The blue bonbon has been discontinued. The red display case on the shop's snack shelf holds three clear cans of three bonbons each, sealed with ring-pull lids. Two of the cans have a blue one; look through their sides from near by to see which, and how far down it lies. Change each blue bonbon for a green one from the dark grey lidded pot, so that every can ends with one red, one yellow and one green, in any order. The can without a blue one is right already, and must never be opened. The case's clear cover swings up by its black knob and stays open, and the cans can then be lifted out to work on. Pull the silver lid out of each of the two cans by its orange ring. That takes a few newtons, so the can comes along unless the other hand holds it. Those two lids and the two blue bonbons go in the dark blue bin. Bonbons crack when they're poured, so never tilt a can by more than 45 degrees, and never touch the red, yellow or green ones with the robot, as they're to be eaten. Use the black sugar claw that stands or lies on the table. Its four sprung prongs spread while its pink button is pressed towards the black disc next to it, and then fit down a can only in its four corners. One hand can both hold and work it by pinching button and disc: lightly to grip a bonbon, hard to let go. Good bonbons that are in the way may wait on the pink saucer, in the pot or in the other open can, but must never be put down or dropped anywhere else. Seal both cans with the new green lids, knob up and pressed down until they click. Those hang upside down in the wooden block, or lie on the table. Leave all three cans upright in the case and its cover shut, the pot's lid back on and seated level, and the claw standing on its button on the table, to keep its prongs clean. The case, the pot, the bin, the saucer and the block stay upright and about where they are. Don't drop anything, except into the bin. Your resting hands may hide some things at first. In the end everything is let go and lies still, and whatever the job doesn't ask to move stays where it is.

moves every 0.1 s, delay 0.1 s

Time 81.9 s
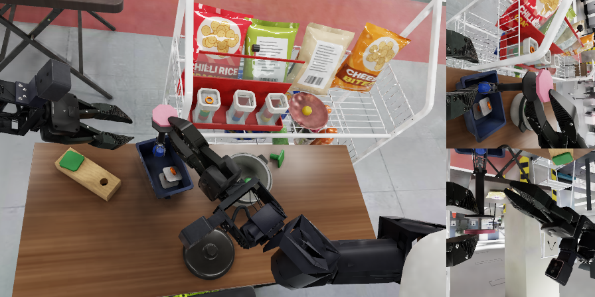C559 R507634334433502574499400503030e630620267 L490655337582552523522507403036e437584246

R500500500500500500484
R500500500500500500486
R500500500500500500489
R500500500500500500490
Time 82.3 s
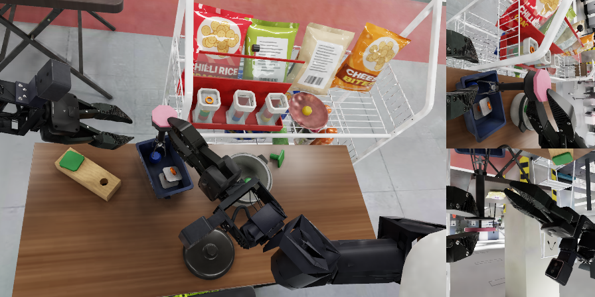C559 R507634334433502574499400503023e630620267 L490655337582552523522507403036e437584246

R500500500500500500490
R500500500500500500490
R500484500
R500468500
R512463502
R524471502501501500490
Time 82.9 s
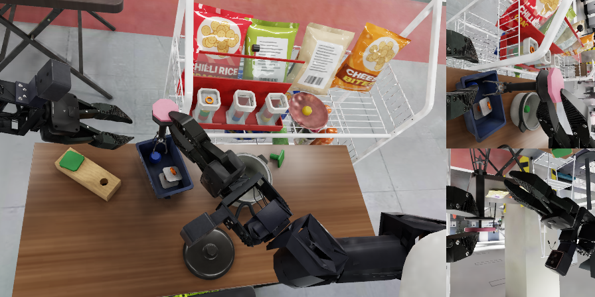C559 R508627333433503574499400503023e632618268 L490655337582552523522507403036e437584246

R533482505
R533484505501501501490
R534489509500502500490
R533490510
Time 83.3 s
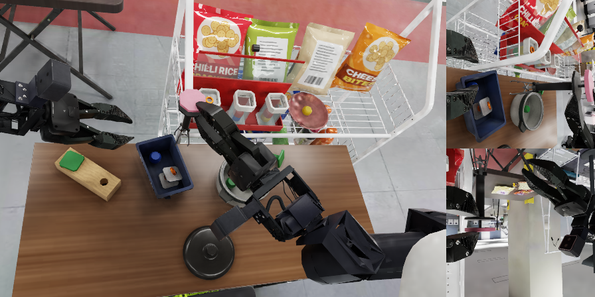C559 R520620335434502575499400502023e642614269 L490655337582552523522507403036e437584246

R532490513e529488491
R532489517501501500490e527487491
R531490520
R528490522500502500490
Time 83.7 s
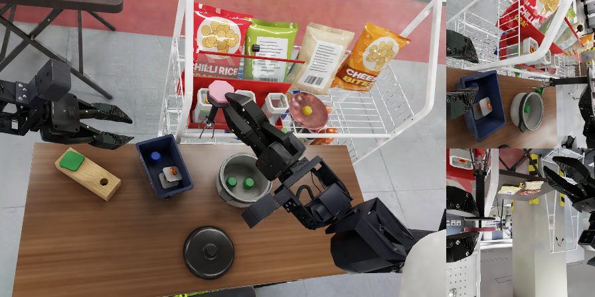C559 R531617340435503576499400503023e652609266 L490655337582552523522507403036e437584246

R527490525
R525489526
R525489529
R524490530501502500490
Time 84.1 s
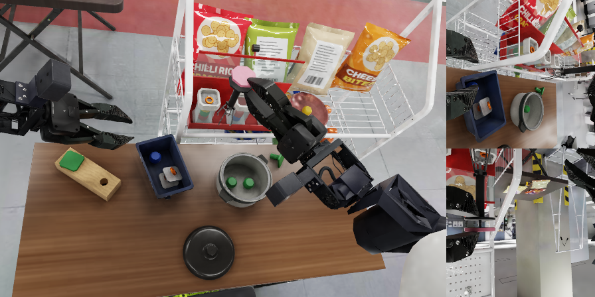C559 R541614349436503576499400504023e660602265 L490655337582552523522507403036e437584246

R524490531
R521491529
R515493520
R512495516
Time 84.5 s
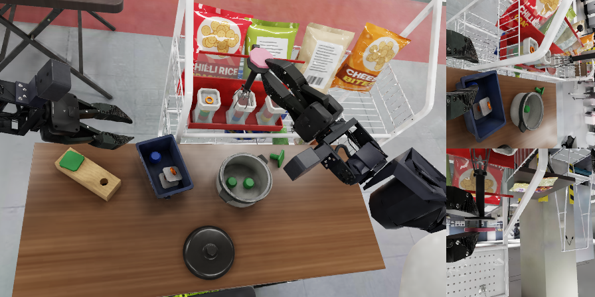C559 R551611361437503577500400503023e664597266 L490655337582552523522507403036e437584246

R511497516
R513495518501502500490e501499500
R510495514e500500500
R505499508
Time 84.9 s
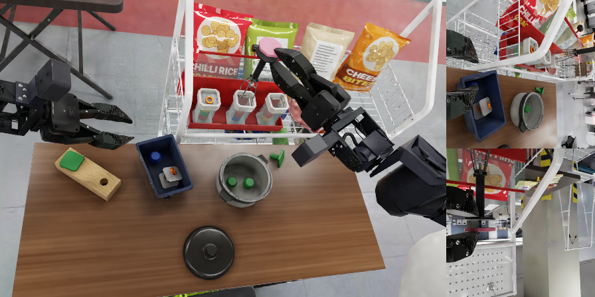C559 R555609367437502578500400502023e665595266 L490655337582552523522507403036e437584246

R504503505
R503504504
R503506504
R502507504
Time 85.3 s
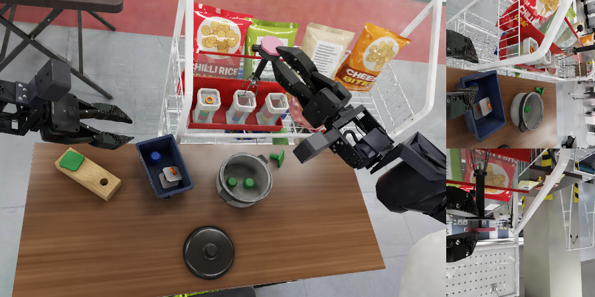C559 R556610369438502578500400502023e665595266 L490655337582552523522507403036e437584246

R502508503
R502508503
R501506501
R500503500
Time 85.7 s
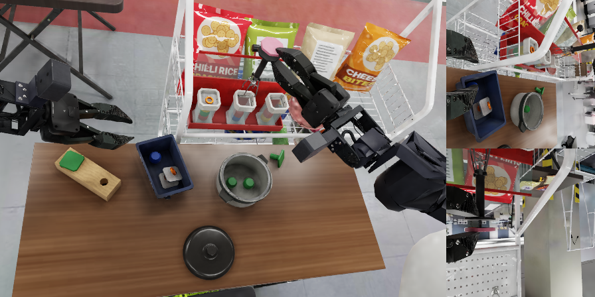C559 R557612370438502578500400502023e665596266 L490655337582552523522507403036e437584246

hold
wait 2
R501503498
R502505497501498500490
R502512498
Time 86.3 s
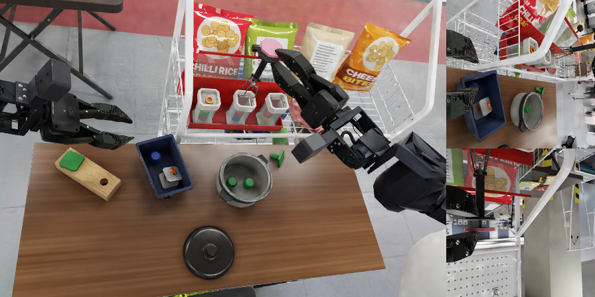C559 R557613369437501578500400502023e664596266 L490655337582552523522507403036e437584246

R503518501
R501525500
R499529499
R500521500
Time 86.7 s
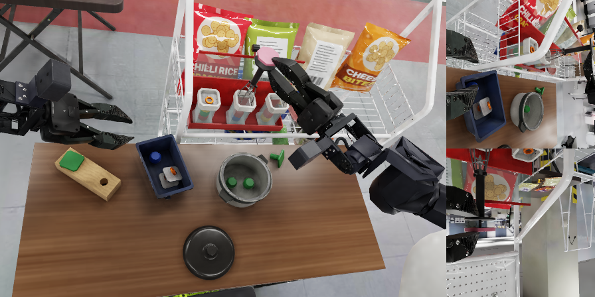C559 R557619369436501577500400501023e664597266 L490655337582552523522507403036e437584246

R500518500
R501515500
R501519499
R500515500
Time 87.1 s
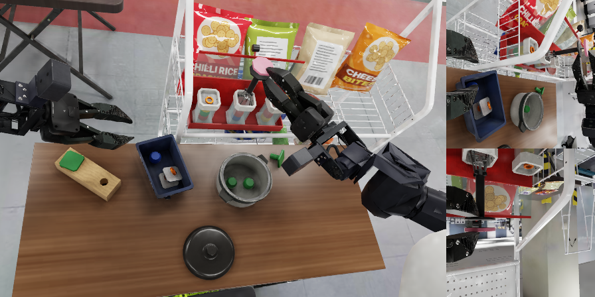C559 R557627369436501577500400501023e662600265 L490655337582552523522507403036e437584246

R500512500
R500510500
R500509500
R500508500
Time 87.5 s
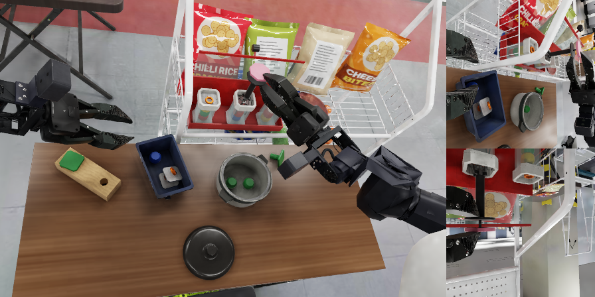C559 R557632369436501577500400502023e661601265 L490655337582552523522507403036e437584246

R500508499
R500508499
R500505499
hold
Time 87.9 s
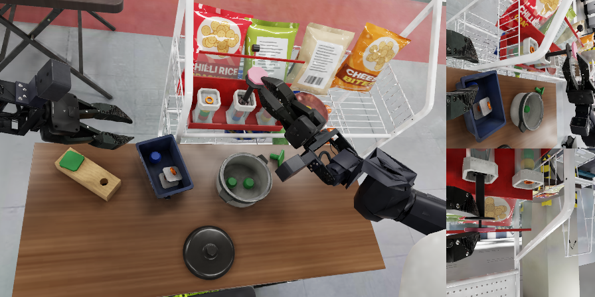C559 R557635369436501577500400502023e660602265 L490655337582552523522507403036e437584246

hold
hold
R500500500500500500514
hold
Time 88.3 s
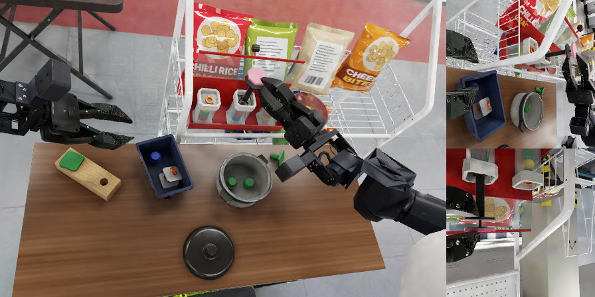C559 R557635369436501577500400502024e660603265 L490655337582552523522507403036e437584246

hold
R500500500500500500494
R500500500500500500490
R500500500500500500491
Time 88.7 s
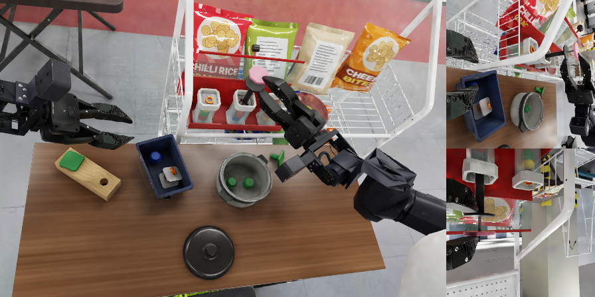C559 R557635369436501577500400502034e660603265 L490655337582552523522507403036e437584246

R500500500500500500495
hold
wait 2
R500490500500500500507
R500480500
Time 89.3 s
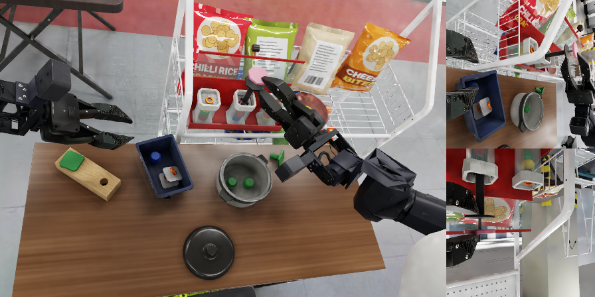C559 R557635369436502577500400502030e660602265 L490655337582552523522507403036e437584246

R501465501
R501456502
R500450502
R500448501
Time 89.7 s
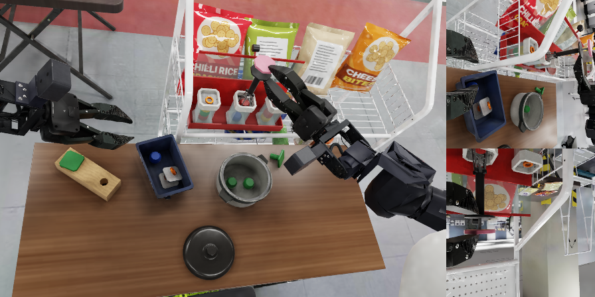C559 R557623369436502577499400503030e664598265 L490655337582552523522507403036e437584246

R512460503501498501500
R523473504501497501500
R535488508501497499500e518481488
R534493507501496500500
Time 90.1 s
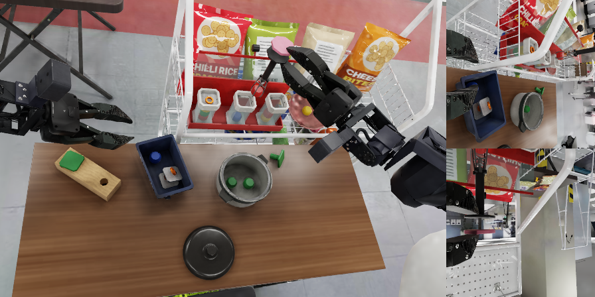C559 R563610369433501574500400502030e669590264 L490655337582552523522507403036e437584246

R526499507
R521500505500499499500
R518499503500498500500
R522499506500499500500
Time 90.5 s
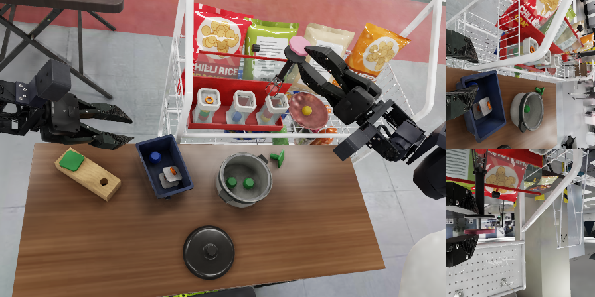C559 R572609370430501572500400502030e673586261 L490655337582552523522507403036e437584246

R517498504
R511497503500499500500
R506501503
R504504503
